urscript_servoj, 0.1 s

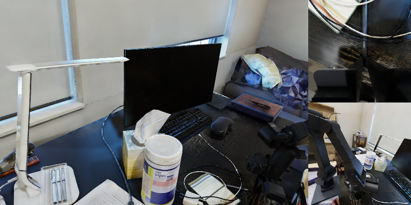R joints -39 85 27 -27 -12 -62, 176 -99 22, 20 10 -97, 40 -92 -1, 7. Camera 170 561 591, 51 -73 -45, -79 -60 8
servoj([-0.6846, 1.4795, 0.4710, -0.4707, -0.2045, -1.0858])
rq_move(236)

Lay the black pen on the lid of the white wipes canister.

servoj([-0.7329, 1.4526, 0.4686, -0.5191, -0.1867, -1.1370])
rq_move(255)
